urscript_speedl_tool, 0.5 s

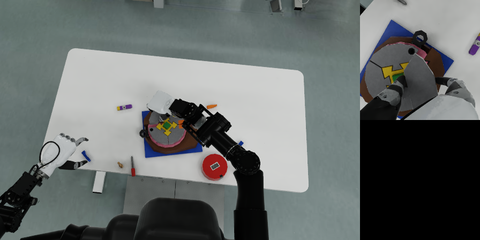R -72 1098 419, -16 98 -13, -64 0 77, 44, tips 16 121 189, 18 182 205, -4 127 155, -24 136 149, -45 144 144. L -331 1042 259, 66 72 20, 9 -35 93, 68, tips 1 91 201, 0 189 213, 23 124 157, 41 135 149, 59 146 140. Camera 1223, 2 94 34, 100 -2 0

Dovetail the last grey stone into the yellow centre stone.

speedl(in_tool([0.005, 0.002, 0.004, 0.01, 0.00, -0.01]), a=5) # right
rq_move(255) # right
set_thumb([0.000, 0.000, 0.000]) # right
set_index([0.000, 0.000, 0.000]) # right
set_middle([0.000, 0.000, 0.000]) # right
set_ring([0.000, 0.000, 0.000]) # right
set_little([0.000, 0.000, 0.000]) # right
speedl(in_tool([0.000, 0.001, 0.000, 0.00, 0.00, 0.00]), a=5) # left
rq_move(68) # left
set_thumb([0.000, 0.000, 0.000]) # left
set_index([0.000, 0.000, 0.000]) # left
set_middle([0.000, 0.000, 0.000]) # left
set_ring([0.000, 0.000, 0.000]) # left
set_little([0.000, 0.000, 0.000]) # left
